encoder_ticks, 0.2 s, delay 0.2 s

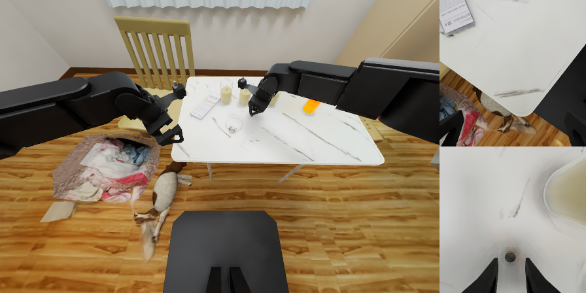R joints -69 27 89 -68 -71 16 62, 643 -117 30, 11 19 -98, 86 -51 0, 25. L joints 63 -55 -80 118 71 7 -67, 484 171 121, 19 -28 -94, -82 -57 0, 99. Torso joints 120. Base. Camera 218 24 468, 50 0 -87, 0 -100 0
1265,2360,3061,1272,1238,2235,2749,25,2762,1427,1143,3392,2855,2130,1285,99,120,0,0,2048

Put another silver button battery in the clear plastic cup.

1268,2358,3065,1276,1243,2236,2746,26,2762,1427,1143,3392,2855,2130,1285,99,120,0,0,2048
